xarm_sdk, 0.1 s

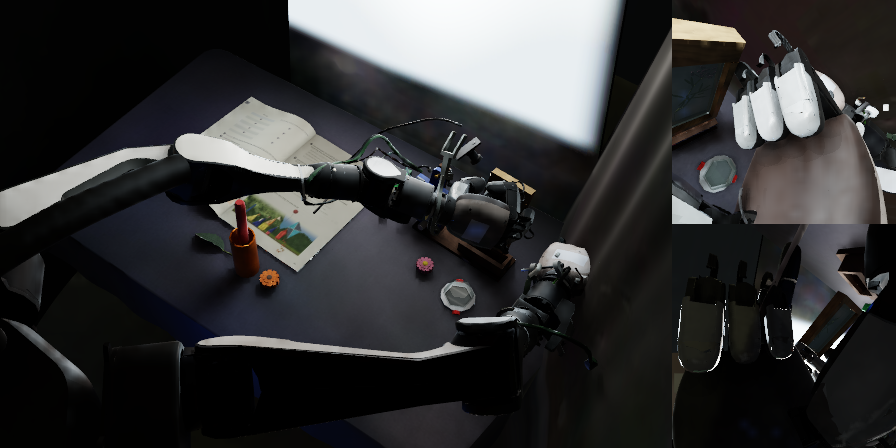R 544 -376 69, 18 36 -92, -98 9 -16, 53, tips 20 109 76, 23 31 83, 9 71 10, 26 66 -2, 39 65 -17. L 613 -233 171, 72 -5 -69, -7 -100 0, 76, tips 35 -115 79, 31 -11 84, 25 -66 19, 40 -65 2, 52 -63 -12. Camera -208 -462 1119, 51 36 -79, 58 -82 0
right.set_servo_cartesian([544.0, -375.5, 68.6, -169.8, 21.6, -91.2])
right.set_gripper_position(483)
right.move_thumb(20.2, 108.7, 76.1)
right.move_index(22.6, 31.0, 83.4)
right.move_middle(9.2, 71.0, 9.9)
right.move_ring(25.7, 65.6, -2.2)
right.move_little(39.0, 65.4, -17.3)
left.set_servo_cartesian([613.3, -233.3, 171.3, 179.9, -46.0, -3.8])
left.set_gripper_position(678)
left.move_thumb(34.8, -114.9, 79.4)
left.move_index(31.0, -10.7, 84.1)
left.move_middle(25.4, -66.2, 18.8)
left.move_ring(39.5, -65.0, 2.1)
left.move_little(52.3, -62.8, -11.8)

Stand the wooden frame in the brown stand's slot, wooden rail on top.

right.set_servo_cartesian([544.1, -375.3, 68.7, -169.8, 21.6, -91.1])
right.set_gripper_position(545)
right.move_thumb(20.3, 108.3, 76.1)
right.move_index(22.7, 31.3, 83.4)
right.move_little(39.0, 65.4, -17.2)
left.set_servo_cartesian([614.7, -234.7, 166.9, 180.4, -47.0, -4.4])
left.set_gripper_position(280)
